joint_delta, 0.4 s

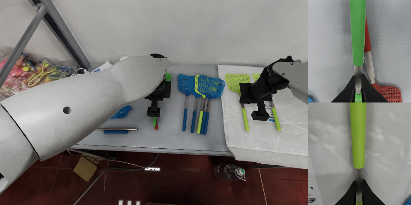R joints -59 -31 91 61 55 43 45, 666 -179 21, 9 -1 -100, 2 100 0, 8. L joints 59 32 -90 -64 -56 -45 44, 654 174 29, 7 -1 -100, 4 100 -1, 8. Torso joints -248. Base. Head 0 58. Camera 373 155 572, 43 5 -90, 7 -100 -2

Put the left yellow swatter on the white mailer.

R500505502496504501495514 L498500499504495502495515 B500500500
